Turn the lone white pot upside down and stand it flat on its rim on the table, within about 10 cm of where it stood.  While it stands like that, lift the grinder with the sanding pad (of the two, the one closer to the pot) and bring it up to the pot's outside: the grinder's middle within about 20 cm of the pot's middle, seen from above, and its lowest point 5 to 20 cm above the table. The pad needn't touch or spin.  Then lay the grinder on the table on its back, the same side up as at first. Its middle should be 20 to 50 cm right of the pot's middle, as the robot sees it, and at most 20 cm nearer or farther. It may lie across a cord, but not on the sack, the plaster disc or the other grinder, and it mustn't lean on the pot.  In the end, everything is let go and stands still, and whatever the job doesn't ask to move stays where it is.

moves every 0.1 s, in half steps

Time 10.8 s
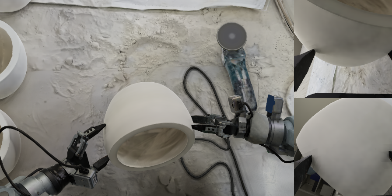C574 R518801319401488505492591542106e616736270 L475803310572531562512582445102e386734193

R472486477521484505500 L543464494523512491500
R473484483521484505500 L542464495525514489500
R473486483522484503500 L542468495523516489500
R471486483522484501500 L542470495523514489500
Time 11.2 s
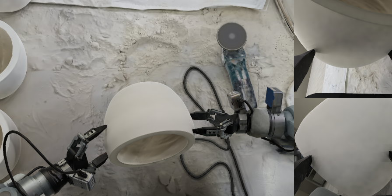C574 R518801318401490496490584553106e614736272 L475802310575524562508589456102e388736194

R471484483522486501500 L542470495523514489500
R473484483522486501500 L543470494523516489500e503514530
R473484483522484501500 L543468492523518491500e498510536
R473482485523484499500 L541468491523518491500
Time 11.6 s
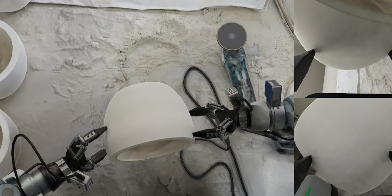C574 R518801317401498486489573567106e615734276 L475802311580514558504596471102e388738199

R473480485525486500500 L539468491525518489500
R472480489525486500500 L540472495523516489500
R470482489523486499500 L538472497523516491500e500510545
R469480491525486500500 L538470495525516491500e496506552
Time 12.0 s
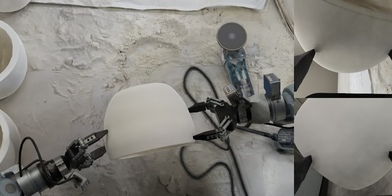C574 R518802316403507478487561578106e616730278 L476802310585506553502599487102e389740205

R468480488525484498500 L539470493524518493500
R467480490525484498500 L538470495524518493500
R468476495525486500500 L537470498524516493500
R466476494525486500500 L537470498524516493500
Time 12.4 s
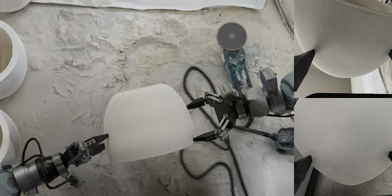C574 R518802316406519472484548586106e618726280 L476802309590501544498600502102e389741212

R465476492527486498500 L538470497526516496500e506506546
R464474494527486498500 L537468498526516496500e504504546
R463472491527486500500 L536468494526518496500
R461474493527486500500 L535468498525516498500
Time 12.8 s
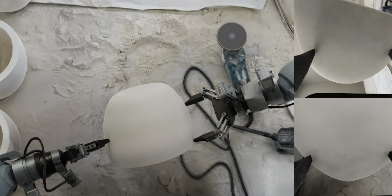C574 R518803317411533469480532593106e621721281 L476803308594499535494598518102e389741219

R461474493525486500500e506478512 L537468498525514498500
R461470493526488502500e506478510 L537464498527514498500
R461472491526488502500 L539466499527514500500
R459474490526488502500 L537466498524514502500
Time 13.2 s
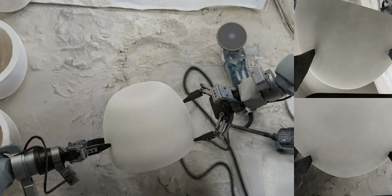C574 R518804318416545471475516596106e623716282 L477803307596501527489593534102e389741222

R456478496526488504500 L537470507524514502500
R455482500526488504500 L538474513524514502500
R455490508526488504500 L540482524524512502500
R454494514523488505500 L543486528524512502500
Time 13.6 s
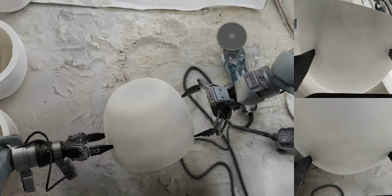C574 R519807322421556476470499595106e624714282 L477807309598508520483587547102e389741227

R450498513521490509500 L540488532520512501500
R447496508516492510500 L538484531516510500500
R450494503512494509500 L541478528515508497500
R449488496508494510500 L542474522514508495500
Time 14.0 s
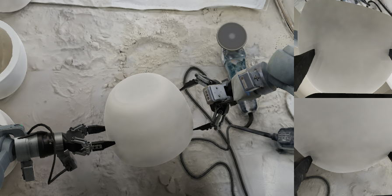C574 R518811327423560481468489594106e622716283 L477811313598514517480581554102e392742233

R448484494506494512500 L541472520512506494500
R448484492506492512500 L541470518512506493500
R448484492506492512500 L543470518510506492500
R448484492506494512500 L543470520510506492500e512500529
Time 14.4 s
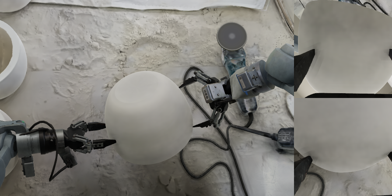C574 R518813330423562482467486593106e621717284 L477814314598516515478579557102e393742235

R448484492506494512500 L543468520510506492500e509498531
R449482488503494513500 L543466516510506492500
R450478484501494513500 L544462512509504490500
R449476482499494512500 L542460512507504489500
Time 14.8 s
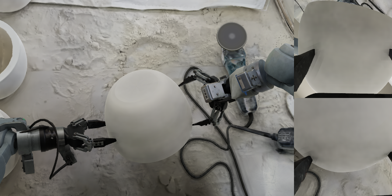C574 R518814331423562484467483593106e621717284 L477815316597518515477577559102e393741238

R449476480499494512500 L543460510507504489500
R449476480499494512500 L545460510507504489500
R449476480499494512500 L545460510507504489500
R449476480499494512500 L545460510507504489500
R449476480499494512500 L545458510507504489500
R449476480499494512500 L543458510507504489500
R450474478499494512500 L543458510505504487500
R448474478499494512500 L543458510505504487500
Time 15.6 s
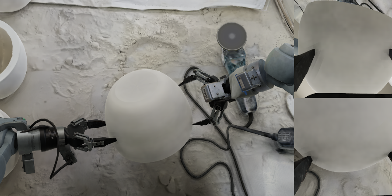C574 R518815331424562484466483593106e621718284 L477815316597518515477577559102e393741238

R448474478499494512500 L543458510507504489500
R450474478499494512500 L543458510507504489500
R448474478499494512500 L543458508507504487500
R447484488506494512500 L541468516510506492500
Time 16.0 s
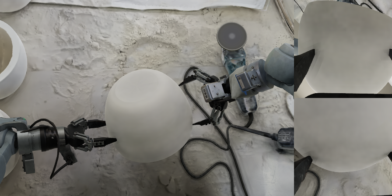C574 R518815332424563484466482592106e620718285 L477816316597519515476577559102e393741239

R447494500512494511500 L541478526513508497500
R446506510516494510500 L541488534518510504500
R445514516518492510500 L542496541519512507500
R444520520520492511500 L541502543519512507500
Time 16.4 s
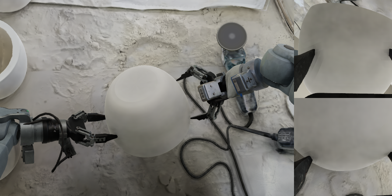C574 R517821338425566491464471589106e618721286 L477822321595528511471569566102e396741245

R443526524521494509500 L542506547519510507500
R441528523521494509500 L544506549519508508500
R440530521518494510500 L546508548519510508500
R437528516518494512500 L549506546519510508500
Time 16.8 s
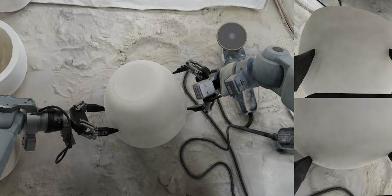C574 R515831347426567501462458582106e613727288 L475833328590541511465558573102e400741252

R437526514518494512500 L551502545518508510500
R437520506518492512500 L555498537516508510500
R436518501517492514500 L557494536517508508500
R435516497515494514500e464540496 L560490535516508510500
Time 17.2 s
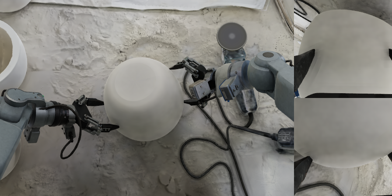C574 R514840354426566510461446574106e607732288 L474842333582555512458547578102e403741256

R433514495515494514500 L562488533514508509500
R434498485507492514500 L565472528511506498500
R435496481505492514500 L568468526511506496500
R434498483509492514500 L570472527512506501500
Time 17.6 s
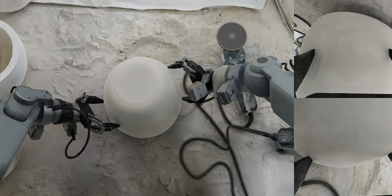C574 R513845357426565516461439569106e604736288 L474847335575564513453539579102e403740257

R433494478507492514500 L570466525511506496500
R435488472503492515500 L571462521510506494500
R431488471503490515500 L571462521510506494500
R431490470501492515500 L571462521509506490500
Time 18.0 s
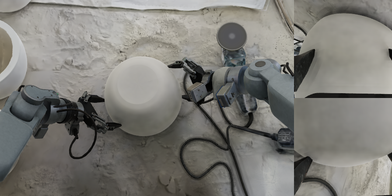C574 R513847359425564519462436566106e602738288 L474849336571569514451534580102e403740257

R430490465499492514500 L570464518507506487500
R432490466497492514500e481506512 L570464518508506485500
R430488465497490514500e480506514 L570466518508506485500
R431488463497488512500 L568468516508506485500
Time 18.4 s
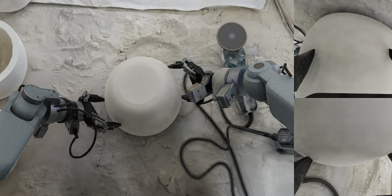C574 R512849359425563519463435566106e601738289 L474850337571569514451534580102e404740258

R431488461497490512500 L579464514508508485500e519504515
R438490465497490512500 L578468518507506487500
R433490462497490512500 L592464521508506483500e526506520
R443490464496492509500 L605458525510506482500e530506521
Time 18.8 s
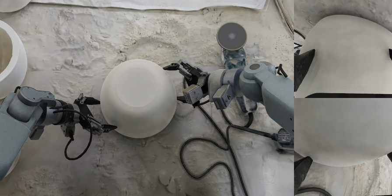C574 R509849358423562518463434565105e599739289 L470852335571570513451534580102e403740258

R450490468496492509500e488504506 L615452533512506482500e531508524
R455492471496494507500 L626450532511508480500e537510525
R466494478499494506500 L652444546514508477500e546514531
R474492481499496506500 L636448532511508480500
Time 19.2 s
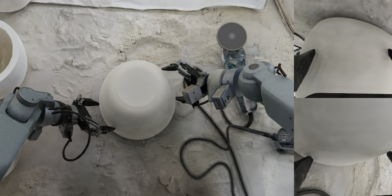C574 R508849357423561517462434565104e599739290 L467853334569571513451534580102e403740258

R500500500500500500500 L500500500500500500500
R500500500500500500500 L500500500500500500500
R497500497 L520494503
R495500497 L488502499
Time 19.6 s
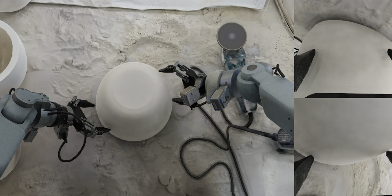C574 R507849357422561517463434565103e598739290 L466854333568572512450534580102e402739257

R497500497 L496502501
R497500497
hold
L504498501
hold
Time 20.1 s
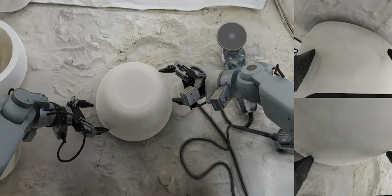C574 R507849357422561516463434565103e599739290 L465854333568572513450534579102e402739257

hold
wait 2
R513488505 L493492496
R528476513 L485486492
R545462519495506497500 L481476492
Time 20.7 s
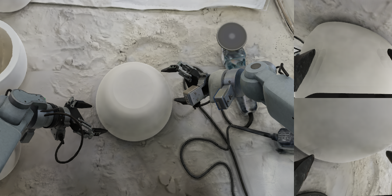C574 R510846357422561516463435567103e601737290 L463852332568572513450534579102e399738255

R550452522489512495500 L485468492
R545452517473530492500 L491466494
R542456514460546488500 L494466492
R538456503456550488500 L494464492
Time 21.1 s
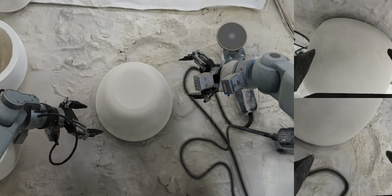C574 R521839360433571520479456587103e611729287 L460846330568572513449534579102e393735252

R543460502458552488500 L492462492
R545462502462554489500 L492460492
R551466502463558489500 L492460490
R555472503466560488500 L492456490
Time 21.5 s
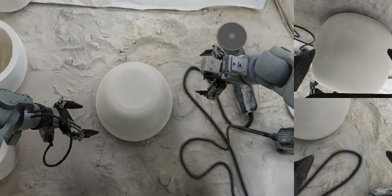C574 R532833361449583522518485597103e618723284 L458838328568572513449534579102e387730248

R558476505470560489500 L492454490
R558480505474562490500 L492450490
R567488505476566488500 L493448488
R568496506478566491500 L491446488
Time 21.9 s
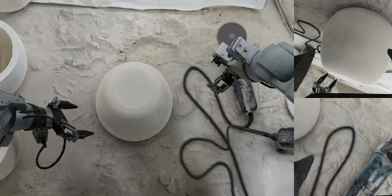C574 R545830362468592525561500579103e621721281 L456829326568572513449534579102e382725243

R572502507481566492500 L491444488
R582514509486568489500 L491442488
R590522509487570485500e501476523 L493440486
R569522504490554489500e495494513 L494450488
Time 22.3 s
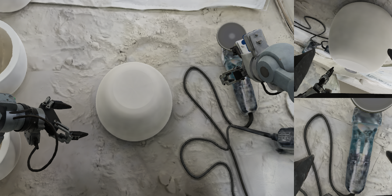C574 R561834363488596525592501539103e622716284 L453818323568572513449534579102e377720239

R553518510496538493500 L496460491
R525510506499518496500 L499478494
R507504504 L500492498
hold
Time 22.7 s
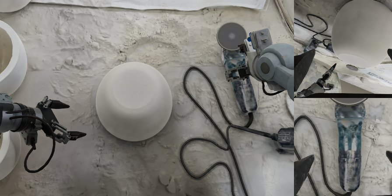C574 R565836364493596525596499528103e621717284 L453814322568572513450534580102e375717237

hold
R503498503
R503498503
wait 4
R502530509500504500500
R504562517498508501500
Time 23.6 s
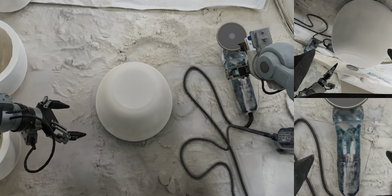C574 R566839366493596526596500526103e619719286 L453814322568572513450534579102e375717237

R502590519498508501500
R507604522499508498500e442544536
R506594518499506498500e444534536
R506572520
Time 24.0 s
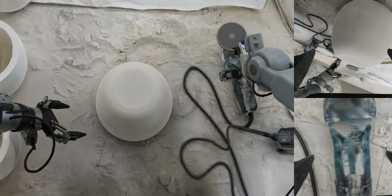C574 R565858370494596526597500522103e609728291 L453814322568572513450534579102e375717237

R508548518
R504534509
R503514507500500500490
R499504504e495494511
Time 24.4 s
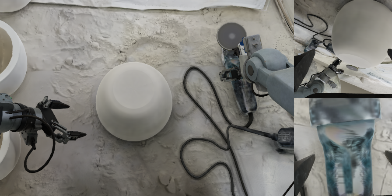C574 R566863372494597525598500522098e605731293 L453814322568572513450534579102e375717237

R499498504500500500460e498492510
R500498502500500500460
R500498502500500500460
R498500500500500500460
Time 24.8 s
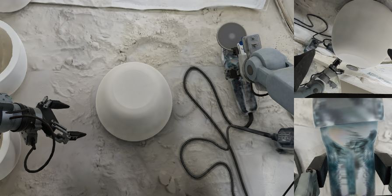C574 R565863372494597525598501522058e605730294 L453814322568572513450534579102e375717237

R504500501500500498460
R504500501500500498460
R504500501500500498460
R504500501
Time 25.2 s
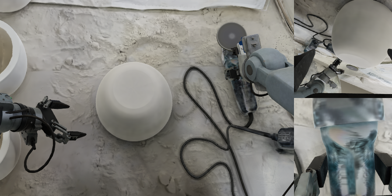C574 R565863372494597525598500522058e604730294 L453814322568572513450534579102e375717237

hold
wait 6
R501494515
R498490526
R491480545
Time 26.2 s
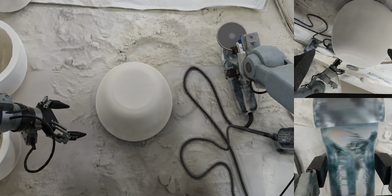C574 R565863372495597524597499523058e603730295 L453814322568572513450534579102e375717237

R485470562
R500500500500500500490
R500500500500500500490
R498504483494498501490
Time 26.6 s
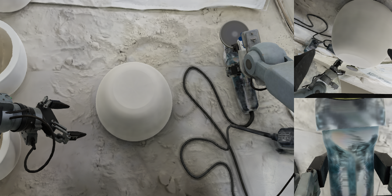C574 R567863373497597523597498523057e603730296 L453814322568572513450534579102e375717237

R494504490
R492504490
R494502492
R494502492
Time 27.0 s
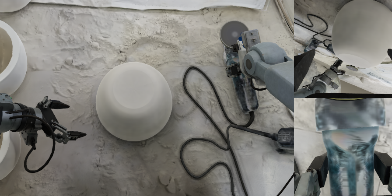C574 R567863373496597523597498523057e603730296 L453814322568572513450534579102e375717237

R494502492
R491490496501500504490
R490478498505500505490
R484472515505500505490
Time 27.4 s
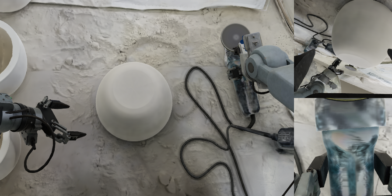C574 R567862371496597523597499523057e605729295 L453814322568572513450534579102e375717237

R478468534505500505490
R468464556505500505490e484480531
R465464570505500505490e473480543
R452462565505500503490
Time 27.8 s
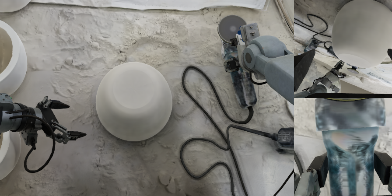C574 R564858377495597523597499523057e603726299 L453814322568572513450534579102e375717237

R443460550
R431448525
R423432513505500505490
R407422493504498507490e516468512
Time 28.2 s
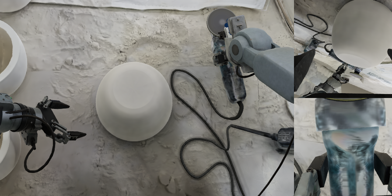C574 R554850378496597523598499522057e602725301 L453814322568572513450534579102e375717237

R399420476504498507490e514466511
R392432460503496505490
R389444449503498505490
R396458453503498505490
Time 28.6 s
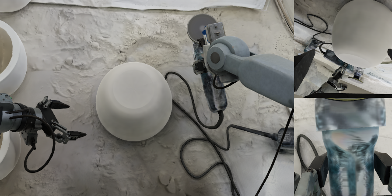C574 R538841367497597523598498522057e603722302 L453814322568572513450534579102e375717237

R405470459504498507490
R427480471503498507490e487500511
R445484479e486494515
R467484500
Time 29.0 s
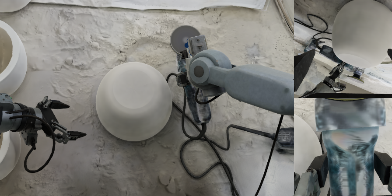C574 R528840359495597523597499523057e601723303 L453814322568572513450534579102e375717237

R476482513505500503490
R482484516
R480484514
R481484512
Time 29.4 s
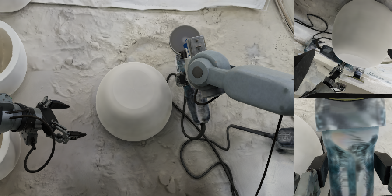C574 R527840359495597524597499522057e601723303 L453814322568572513450534579102e375717237

R480484514
R485486513
R491490510
R495494505
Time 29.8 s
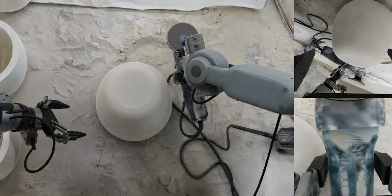C574 R525838361494597525597500523057e601723303 L453814322568572513450534579102e375717237

hold
hold
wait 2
R527504508
R552506516
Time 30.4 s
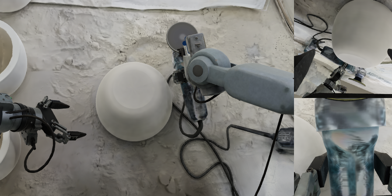C574 R526838361492597525597502523057e602722303 L453814322568572513450534579102e375717237

R592516528
R614522533
R619534528
R615542525
